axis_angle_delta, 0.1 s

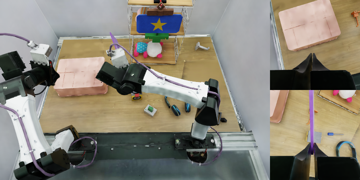R 237 24 251, 79 6 -61, 25 -94 23, 4. L 236 331 292, 80 -18 -57, -23 -97 -1, 0. Camera -167 -19 861, 49 2 -87, -1 -100 -2

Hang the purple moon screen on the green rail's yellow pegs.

right position: -0.7 -2.3 2.9; rotation: 0.80 0.46 -0.39 12.8; gripper: 0.0
left position: 0.0 0.0 -0.2; rotation: -0.26 0.92 0.29 0.3
